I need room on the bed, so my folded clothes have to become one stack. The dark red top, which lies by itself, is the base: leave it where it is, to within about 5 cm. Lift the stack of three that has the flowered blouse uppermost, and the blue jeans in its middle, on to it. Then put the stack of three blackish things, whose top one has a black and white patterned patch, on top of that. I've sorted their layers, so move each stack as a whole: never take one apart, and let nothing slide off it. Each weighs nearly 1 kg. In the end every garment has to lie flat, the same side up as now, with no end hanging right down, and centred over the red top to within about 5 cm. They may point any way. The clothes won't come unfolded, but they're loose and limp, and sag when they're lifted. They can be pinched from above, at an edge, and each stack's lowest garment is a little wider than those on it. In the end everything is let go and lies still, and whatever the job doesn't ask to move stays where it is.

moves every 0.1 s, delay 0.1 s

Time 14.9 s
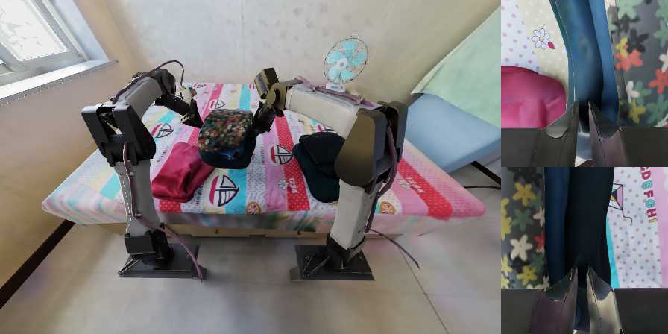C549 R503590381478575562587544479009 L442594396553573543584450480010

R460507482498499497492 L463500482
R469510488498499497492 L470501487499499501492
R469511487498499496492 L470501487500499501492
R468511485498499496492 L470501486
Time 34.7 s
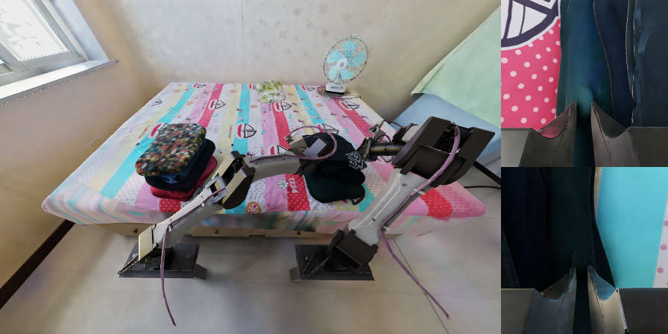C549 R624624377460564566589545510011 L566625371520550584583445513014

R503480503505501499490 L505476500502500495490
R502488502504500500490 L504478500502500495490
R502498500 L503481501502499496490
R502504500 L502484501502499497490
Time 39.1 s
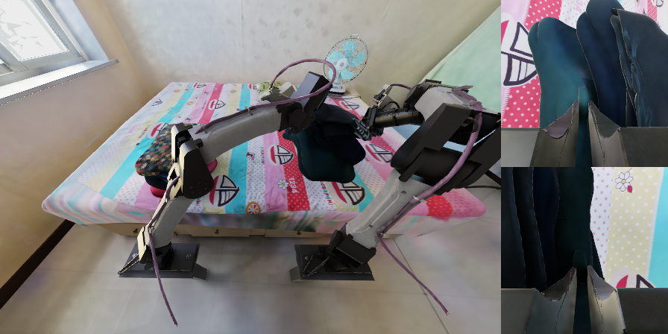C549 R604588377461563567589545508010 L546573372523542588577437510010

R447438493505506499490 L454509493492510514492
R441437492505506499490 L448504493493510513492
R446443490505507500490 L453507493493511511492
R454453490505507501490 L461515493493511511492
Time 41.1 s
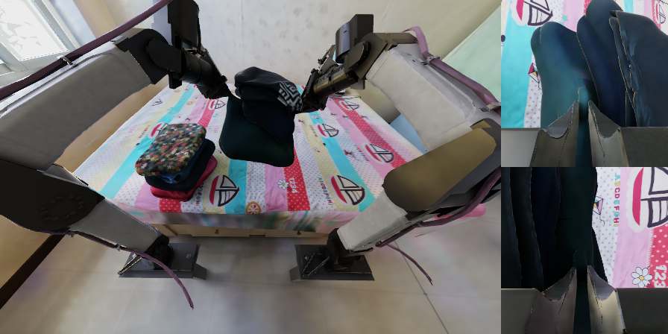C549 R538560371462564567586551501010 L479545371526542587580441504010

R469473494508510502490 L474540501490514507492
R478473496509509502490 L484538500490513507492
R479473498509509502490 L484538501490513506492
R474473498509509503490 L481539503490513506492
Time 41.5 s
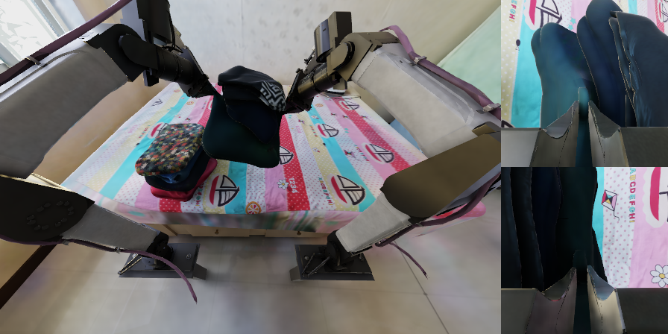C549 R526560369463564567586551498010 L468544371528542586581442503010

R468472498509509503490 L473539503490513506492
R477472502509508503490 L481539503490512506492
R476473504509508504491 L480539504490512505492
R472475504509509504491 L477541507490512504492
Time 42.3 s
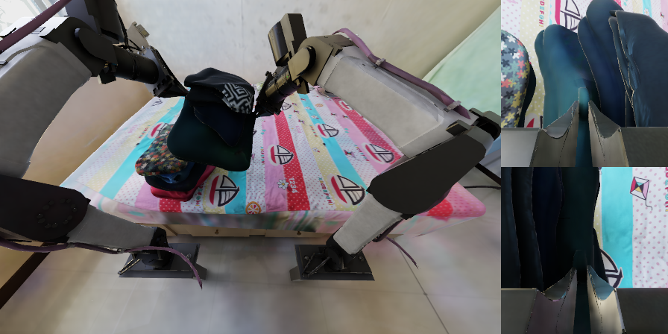C549 R503561365464564568585553495010 L445545369529545584584446500010

R466467505511511507491 L468531508491512502492
R476470506510510507491 L480530510491512500492
R478470508510511508491 L480532513492513500492
R474469506510511509491 L477534514491514499492
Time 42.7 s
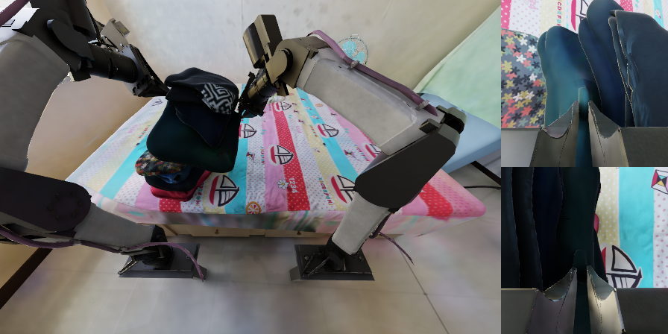C549 R490561363463563568583555495010 L433544368527546585587450499010

R467468507510512509491 L469534514491514499492
R477470508510511508491 L479533514491514498492
R478470508510512509491 L479533514491514497492
R474467506510512511491 L476533513491514496492
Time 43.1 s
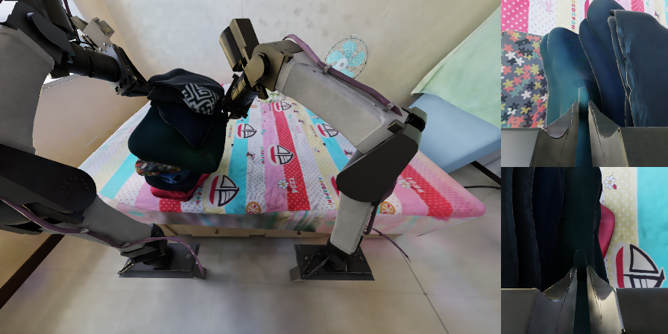C549 R479562362463562569582557493010 L421544368526548584589454499010

R468465507511512513491 L468531513493514496492
R478467507510512511491 L479532513493514495492
R477468507510512513491 L478533514493514494492
R473465507511512515491 L474532514493514494492
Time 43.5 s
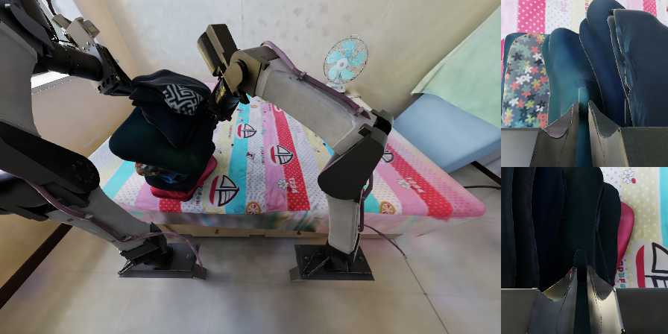C549 R467562361461560570579561491009 L410545368525550583591458498010

R467465506511512517491 L467532513494514494492
R476465508511512515491 L476533514495514493492
R477468508510512515491 L476535515495515493492
R474467507511512517491 L474536515495515492492
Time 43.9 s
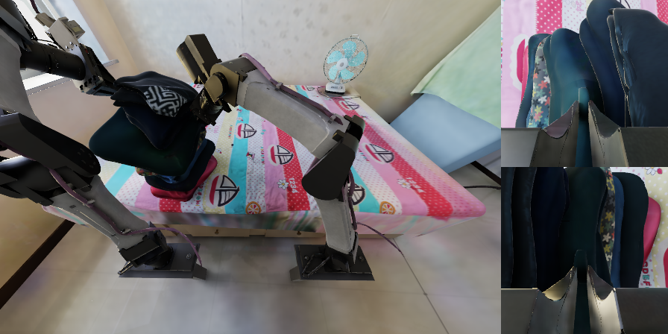C549 R455564360459556572573567490009 L398545368524553581592461497010

R475466508511512517491 L474536515496514492492
R482475508510512512491 L480545515496514489492
R489482508510511508491 L486553515496514486492
R496491509510510503491 L493561513495513483492
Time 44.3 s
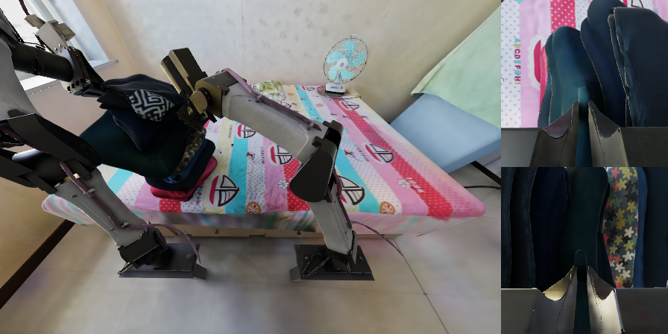C549 R445567359457552574567573488009 L388547369524554581594466494010

R501502509508509499491 L498569512493511481492
R504510506507507494491 L506567507492510481492
R505511505507506492491 L509559505493509482492
R507505505507505493491 L510550504493509483492
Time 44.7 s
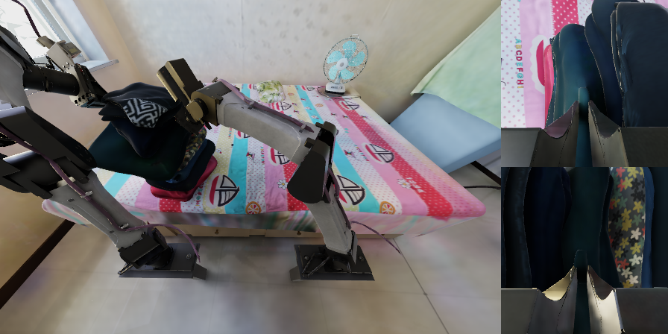C549 R442570360459550576565574487009 L384556370528552581593463491010

R507506506507505494491 L510550505492508483492
R508508507507505494491 L511551506493508483492
R509507506507505494491 L511551505493508484492
R510503505506505495491 L512549504493508484492
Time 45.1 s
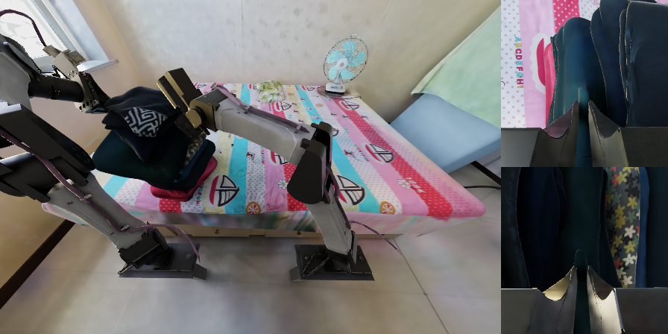C549 R441575360460551576567573487009 L383561370529552581592463491010

R511501505506505495491 L513547503492508484492
R512501505506505495491 L513548503492508483492
R513502505506505495491 L513550504492508483492
R513500505506505495491 L513550504492508483492
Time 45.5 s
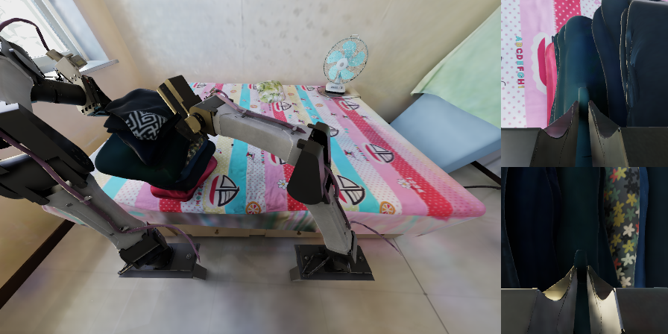C549 R440577360460550577567573487009 L383563370528551581593463491010

R513499504506504494491 L514548504492508483492
R513499504505504494491 L514546503491508483492
R513499504505504494491 L514544503491508483492
R513498503505504494491 L514544503491508483492
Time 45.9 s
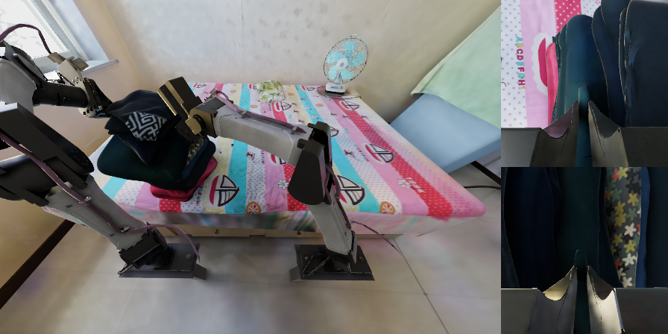C549 R440578360460550577567573488009 L383564370529551581593463490010

R513499503505504494491 L514544503491508483492
R513499503505504494491 L514544503491508483492
R512499504505503494491 L513541504492507483492
R510498504504503495491 L512536505493506485492
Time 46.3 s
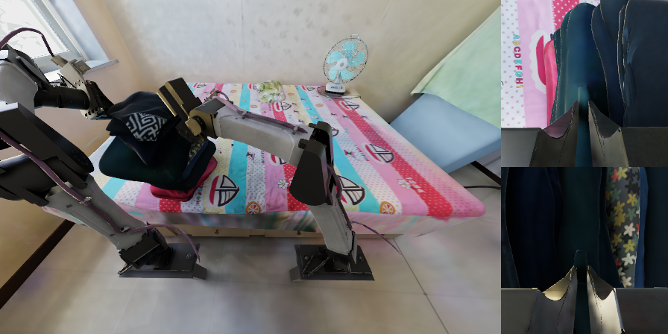C549 R441578360461549578568572488009 L384567370531552580592461490010

R508498504503503496491 L511527505495505487492
R506498504502502497491 L509516505497504491492
R505497503 L508507504499503494492
R503497502 L506503503500502497492
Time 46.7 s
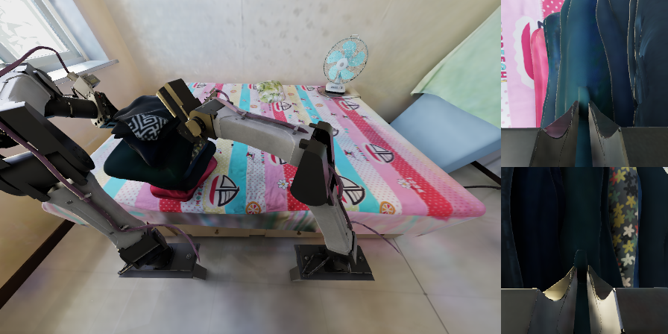C549 R442578360464548580570570489009 L385574371538552576587452489010

R502497502 L505501502
R502496502 L505501501
R501496502 L505501501
R501496502 L504500501
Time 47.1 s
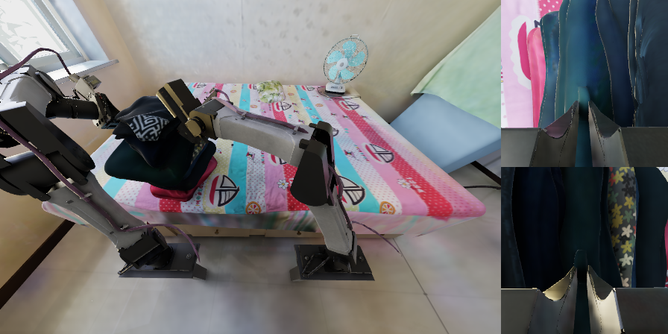C549 R443578360465549580571569489009 L385574371540552576586451489010

R500495502 L504500501
R500495502 L503500501
R499495502 L502500501
R499496502 L502500501
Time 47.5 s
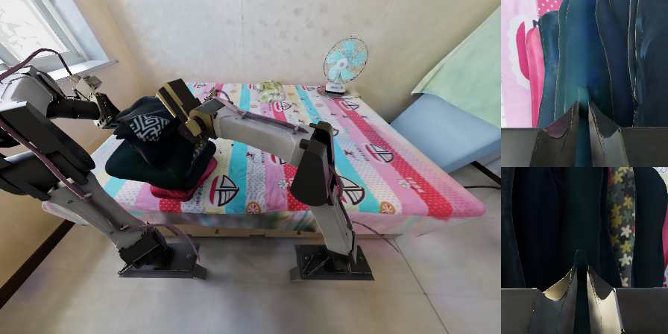C549 R443578360466549580572568489009 L386575371540552576586450488010

R499496502 L502499501
R499497501 L502499501
R499497501 L502499501
R498498501 L501499500
R498498500 L501498500
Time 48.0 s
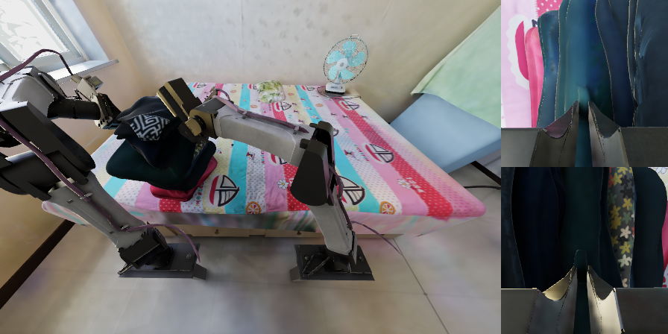C549 R444578360466549580572568489009 L386575371540552575586450488010

R498498500 L501498500
R498498500 L501498500
R498498500 L501498500
R498498500 L501498499
R498498500 L501498499
R498498499 L501498499
R499497499500500502531 L499497500500500500532
R501497499500500502531 L498497500500500500532
R504497498500500501523 L494495501501500501523
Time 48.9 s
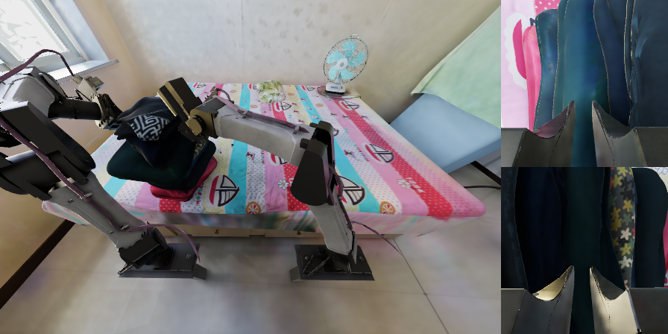C549 R444577361466548581571570488027 L387575371542552575585448489028

R506499493 L486493503502500503500
R513494485499497497500 L477483501503497504500
R521491480499497496500 L470475499505493505500
R531488472499497496500 L456468492506484507500
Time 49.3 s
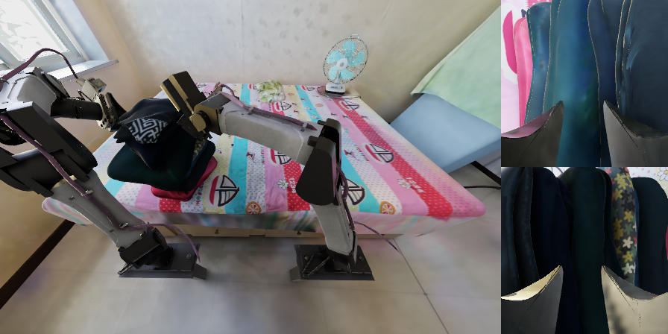C549 R447573362466546582568573488039 L388576371544553572582444491040

R538488465498497496500 L443464485506476508500
R539494461498497495500 L434467477504470510500
R536501459498497495500 L432467470503467511500
R528512463497496494500 L441473468501469512500
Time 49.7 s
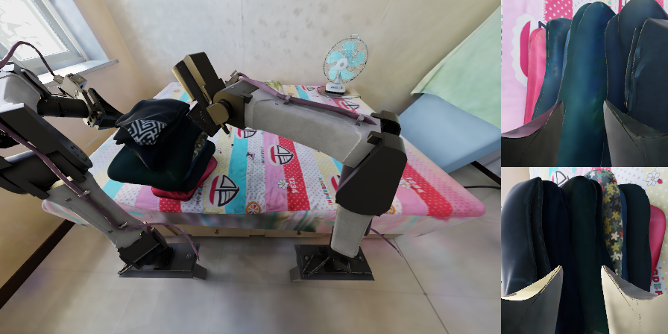C549 R460563354466544583566574488039 L378570370533550580581441503040

R519519467497496493500 L447482469499472510500
R506522475497496493500 L458490476498479510500
R499523481497496493500 L465494482498484510500
R496524486497496493500 L470493485498488511500
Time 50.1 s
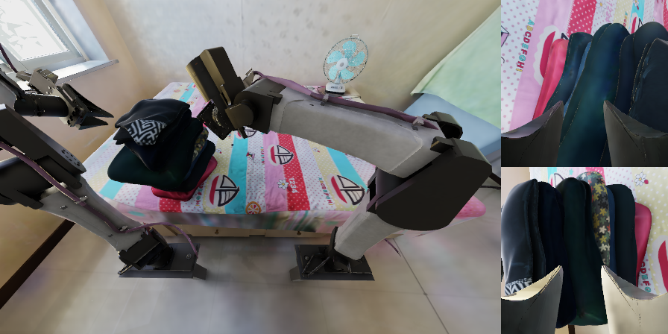C549 R468561348466544583566574488039 L370567365518550585578441518040

R496523487497496493500 L472490485499490513500
R496521487497495494500 L472489485500491513500
R495520487497495494500 L473488485500491513500
R496516489498496495500 L477489487500493513500
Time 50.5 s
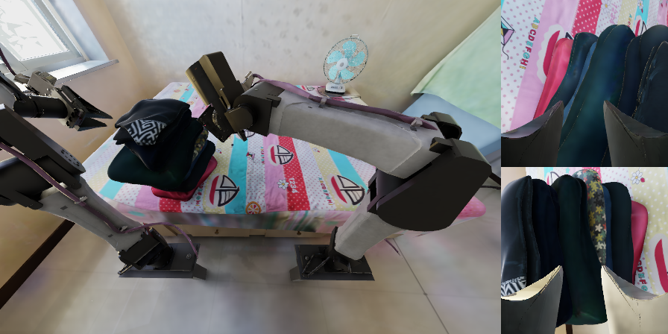C549 R468563347467545583567573487039 L367567364514551585578441522040

R497510492498497496500 L484490492500495511500
R498507496499497497500 L490493497500498508500
R499503498 L493496499500499505500
R498503499 L496497500
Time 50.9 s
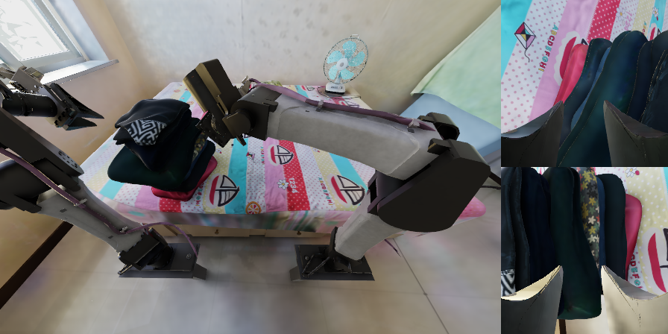C549 R468566345466548581570570488039 L363565362506552585582448526040

L498499500
hold
R499498501
hold
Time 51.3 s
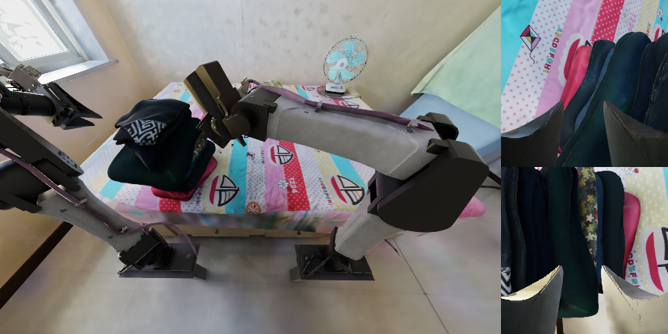C549 R467567344466548581571570489039 L362565361504552585583450527040

hold
hold
hold
hold
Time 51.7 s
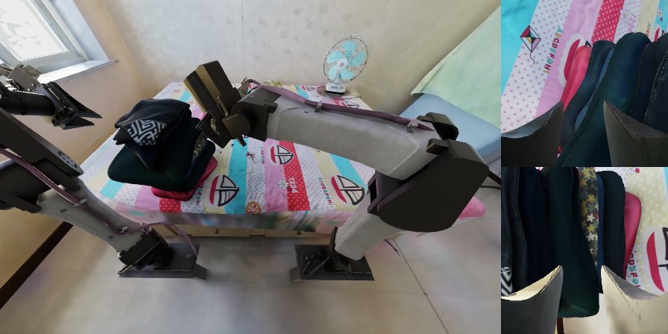C549 R467567344465548581571570489039 L362564361504552585583450527040

hold
hold
hold
hold
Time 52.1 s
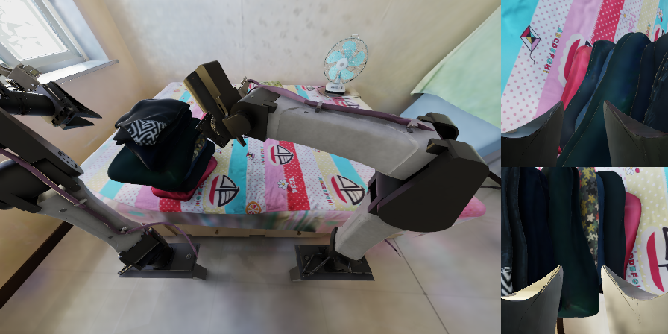C549 R467566344465548581571570489039 L362564361504552585583450527040

hold
hold
hold
hold
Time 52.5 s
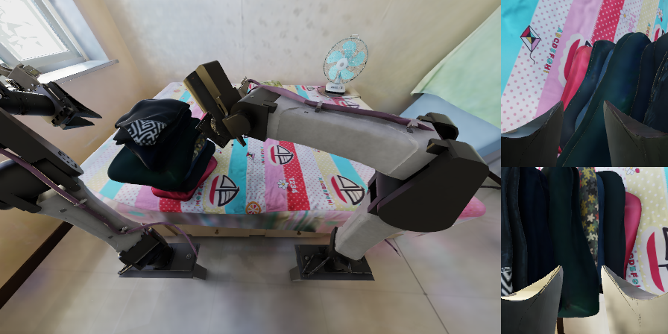C549 R467566344465548581571570489039 L362564361504552585583450527040

done
